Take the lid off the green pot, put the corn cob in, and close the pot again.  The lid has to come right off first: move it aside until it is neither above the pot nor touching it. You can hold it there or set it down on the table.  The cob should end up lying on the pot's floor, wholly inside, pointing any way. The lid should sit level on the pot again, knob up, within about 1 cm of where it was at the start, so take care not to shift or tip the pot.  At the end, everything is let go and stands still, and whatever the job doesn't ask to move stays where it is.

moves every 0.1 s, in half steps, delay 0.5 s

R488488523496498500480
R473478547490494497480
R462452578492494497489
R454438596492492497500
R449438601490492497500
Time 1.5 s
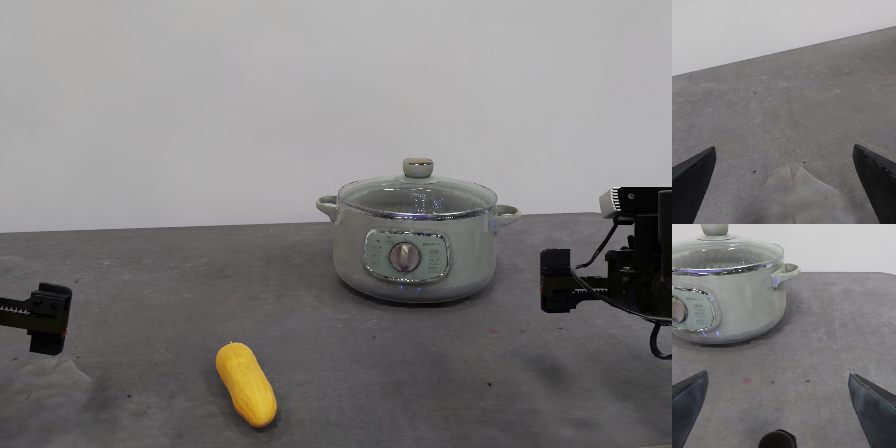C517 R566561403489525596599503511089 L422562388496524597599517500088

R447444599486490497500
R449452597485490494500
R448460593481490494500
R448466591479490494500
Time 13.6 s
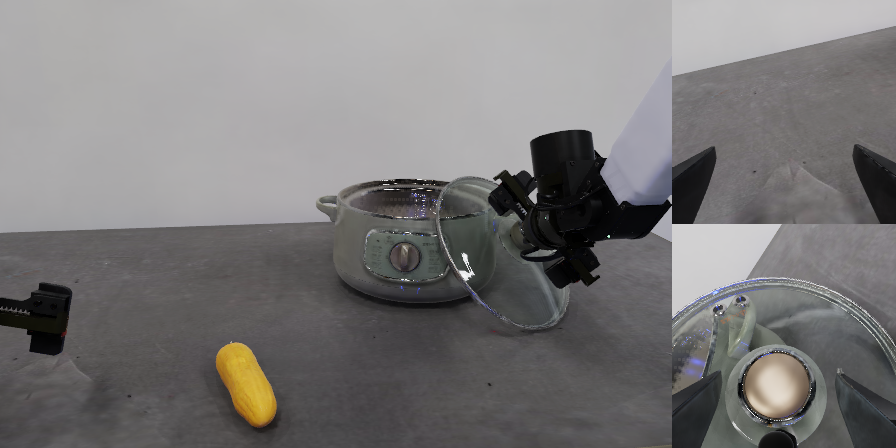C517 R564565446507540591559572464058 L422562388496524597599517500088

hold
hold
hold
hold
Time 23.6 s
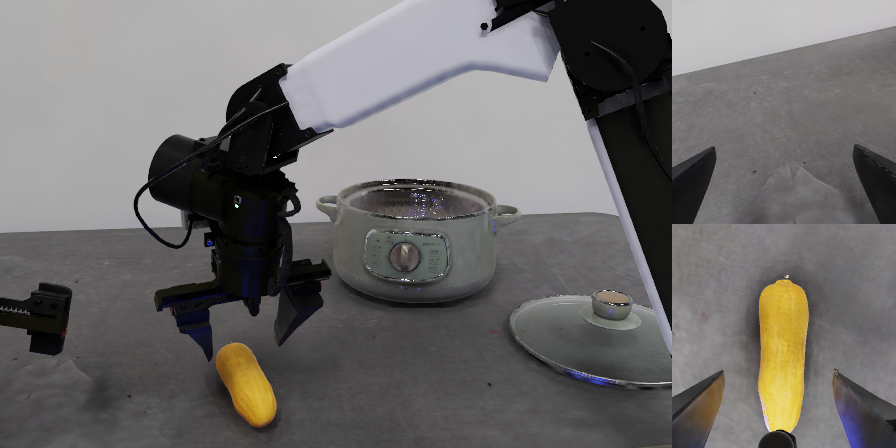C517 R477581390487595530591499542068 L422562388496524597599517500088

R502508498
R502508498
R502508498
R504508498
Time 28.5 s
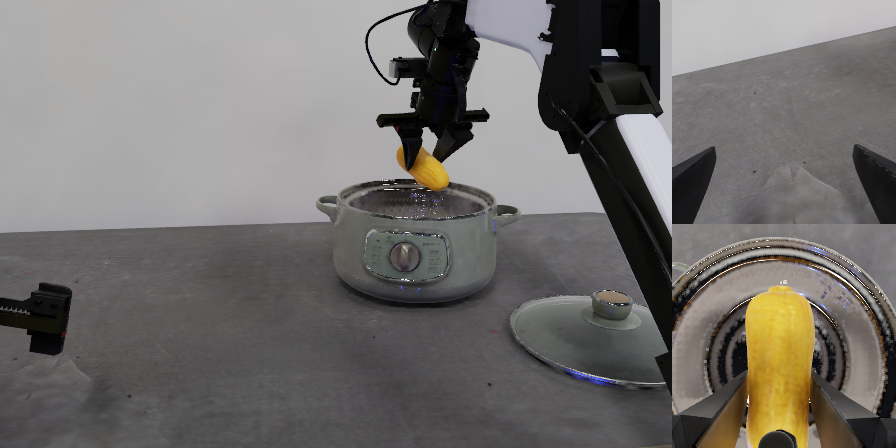C517 R531548472486589543595500532037 L422562388496524597599517500088

R496502500
R496502500
R496500500
R494500499
R494500499
R494522503498498500490
R491544507496498500490
R491564513494498499490
R490572517492498497490
R490576517492498497490
R490574515492498499490
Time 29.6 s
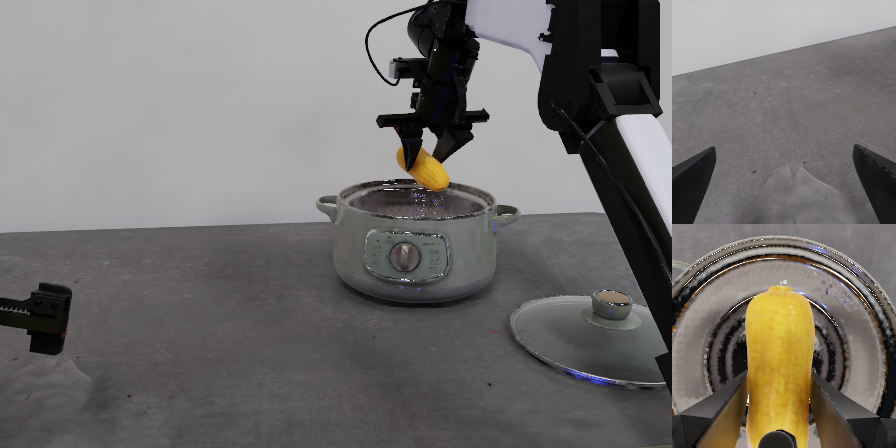C517 R531550472486590542595500532037 L422562388496524597599517500088

R490566515492498499490
R491562511492500499490
R495550508492500499490
R495540506494500499490
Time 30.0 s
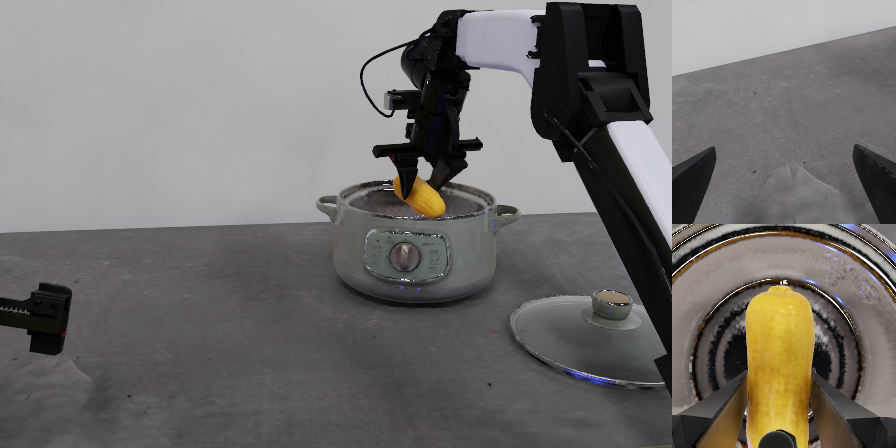C517 R530564474488592536595499532037 L422562388496524597599517500088

R496520504496500500528
R498508500498500500528
R498504498498500500523
R498504498498500502505
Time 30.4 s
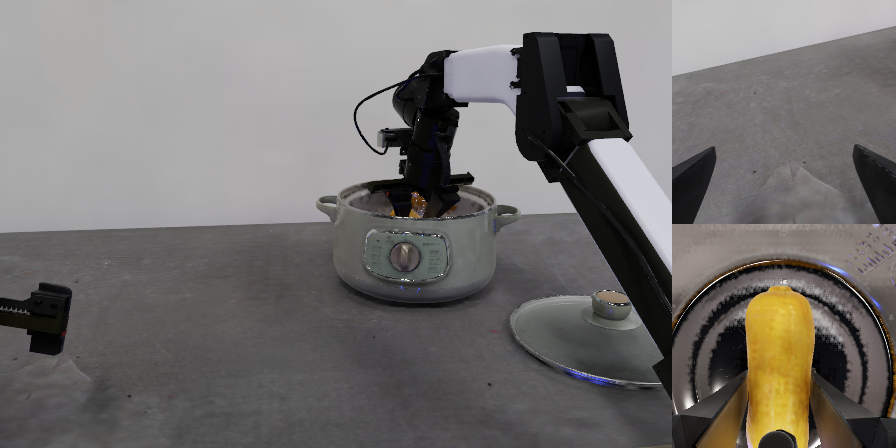C517 R529576476490595531595499532037 L422562388496524597599517500088

hold
R498504498
R498504498
hold
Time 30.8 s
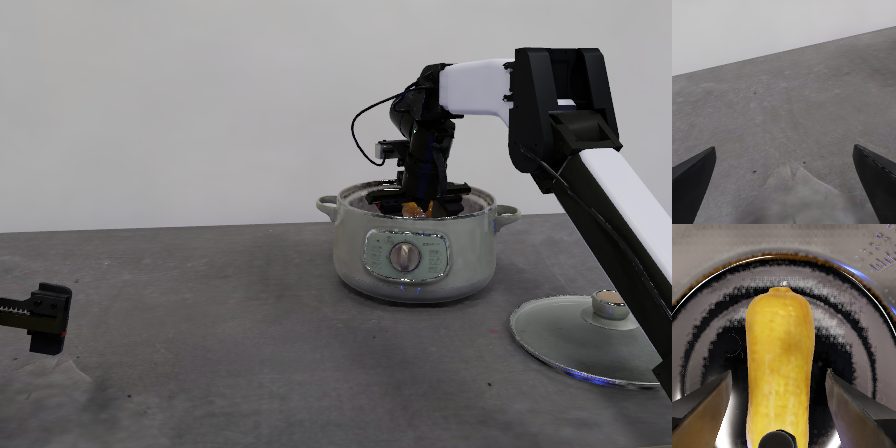C517 R529578476490595530595499532063 L422562388496524597599517500088

hold
hold
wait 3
R500472498506500501505
R500444496512500503505
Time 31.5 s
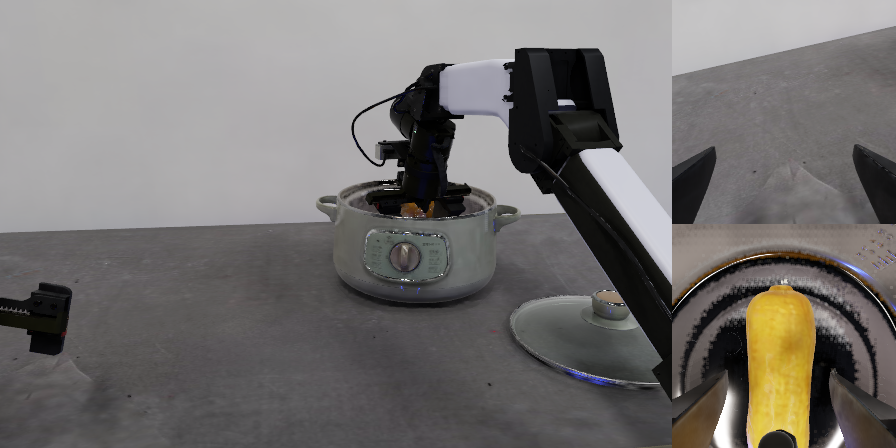C517 R529578476490595529595500532063 L422562388496524597599517500088

R500404498521500506500
R500382502527500509500
R509386489527502507500
R519394474527504507500
R542426448526510505500
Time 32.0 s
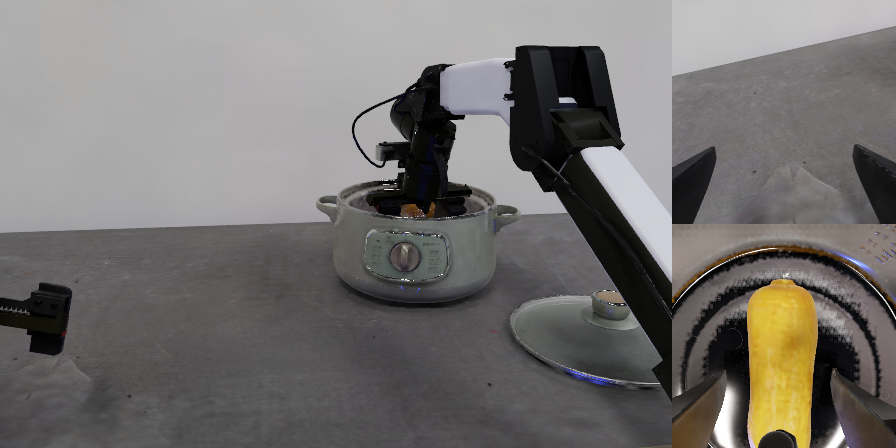C517 R529576475489595530595500533068 L422562388496524597599517500088

R561456432524516505500
R574476425522520502500
R574480425522520502500
R572486423522520502500
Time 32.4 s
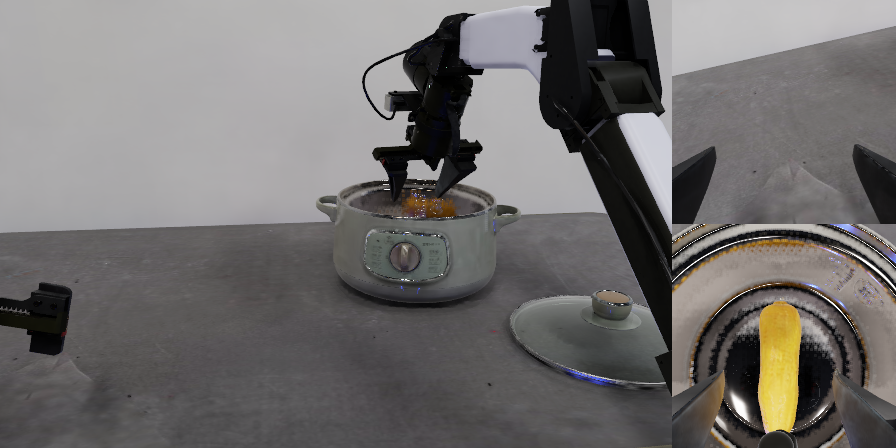C517 R531556471484588544595501532068 L422562388496524597599517500088

R572490423522520500500
R572498423522520500500
R572504423522520502500
R572514423522518502500
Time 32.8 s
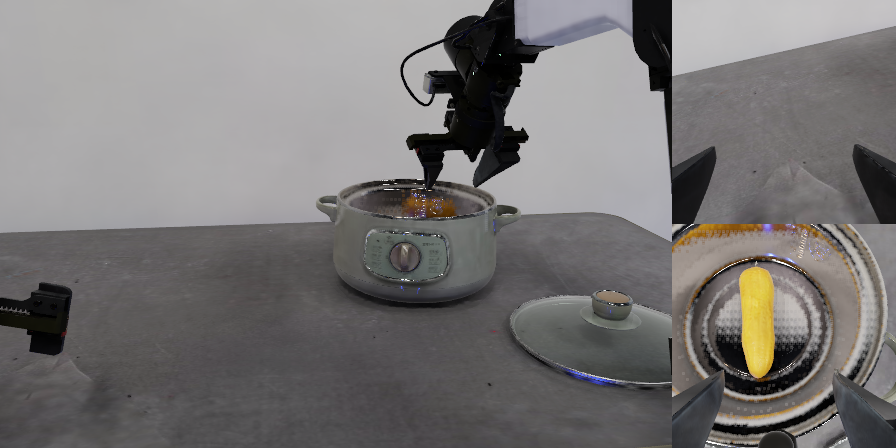C517 R544552455488583554598499522068 L422562388496524597599517500088

R570520425522518500500
R568526427522518500500
R568528429520518500500
R566528431520516500500
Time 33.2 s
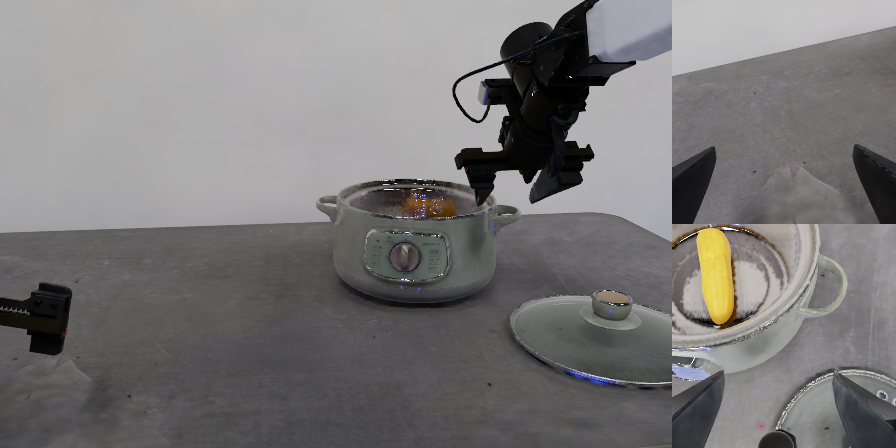C517 R558554438495577564599498510068 L422562388496524597599517500088

R561528432520514500500
R546520447516510500500
R532510463512506499500
R516498484510500499500
